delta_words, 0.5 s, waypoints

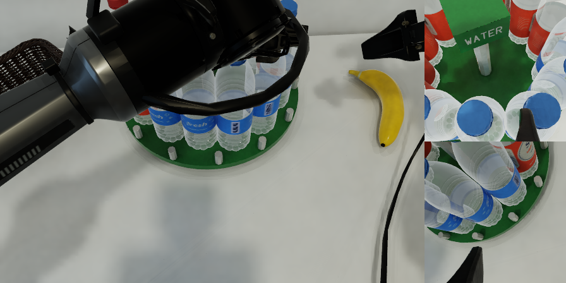R 231 336 359, -53 73 43, 83 34 44, 100. L 21 299 338, 10 74 66, 99 1 -15, 46. Camera 587, -3 84 54, 100 4 0

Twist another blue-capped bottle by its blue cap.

R right 0 tipaway 0 open 1 L right 1 down 37 away 14 tipnear 2 ccw 6 tipleft 1 open 1
